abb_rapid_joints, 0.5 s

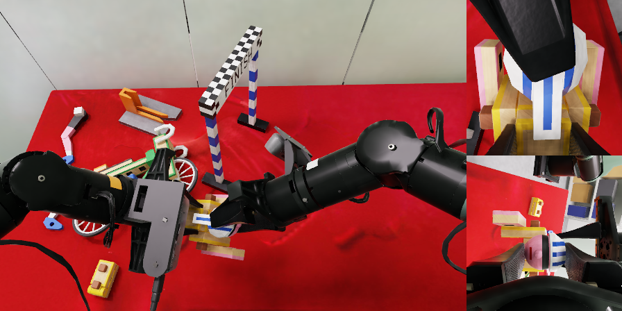R joints 39 83 -55 59 51 -5, 177 16 251, -10 80 -59, -12 58 81, 44. L joints -29 71 -49 -38 53 93, 189 75 234, 10 -57 -81, -96 17 -24, 31. Camera 13 -3 693, 52 3 -85, -1 -100 -4
T_ROB_R: MoveAbsJ [39.1,82.6,-55.0,58.5,51.1,-5.1], vmax, fine, tool0;
T_ROB_R: g_MoveTo 44.4;
T_ROB_L: MoveAbsJ [-29.3,71.2,-49.5,-38.0,53.3,92.6], vmax, fine, tool0;
T_ROB_L: g_MoveTo 30.8;

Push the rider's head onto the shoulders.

T_ROB_R: MoveAbsJ [40.4,85.4,-55.3,59.6,47.3,-6.0], vmax, fine, tool0;
T_ROB_R: g_MoveTo 0.0;
T_ROB_L: MoveAbsJ [-31.2,70.1,-51.1,-42.3,53.6,92.7], vmax, fine, tool0;
T_ROB_L: g_MoveTo 0.0;
